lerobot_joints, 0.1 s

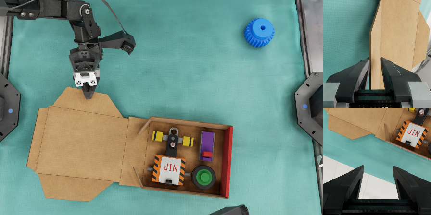R joints 44 28 -29 -36 88 123, -264 -22 241, 39 45 -80, 28 -89 -36, 43. L joints 31 14 31 -38 76 42, 35 178 79, -70 1 -71, -70 -17 69, 15. Camera -160 13 786, 22 -2 -98, -1 -100 2
{"right_j1.pos": 44.1, "right_j2.pos": 27.9, "right_j3.pos": -29.2, "right_j4.pos": -36.3, "right_j5.pos": 88.1, "right_j6.pos": 122.9, "right_grip.pos": 65, "left_j1.pos": 31.4, "left_j2.pos": 14.3, "left_j3.pos": 31.1, "left_j4.pos": -37.7, "left_j5.pos": 75.8, "left_j6.pos": 42.1, "left_grip.pos": 22}

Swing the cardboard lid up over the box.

{"right_j1.pos": 44.1, "right_j2.pos": 27.9, "right_j3.pos": -29.2, "right_j4.pos": -36.3, "right_j5.pos": 88.1, "right_j6.pos": 122.9, "right_grip.pos": 66, "left_j1.pos": 29.3, "left_j2.pos": 17.6, "left_j3.pos": 22.3, "left_j4.pos": -36.5, "left_j5.pos": 84.6, "left_j6.pos": 27.9, "left_grip.pos": 21}
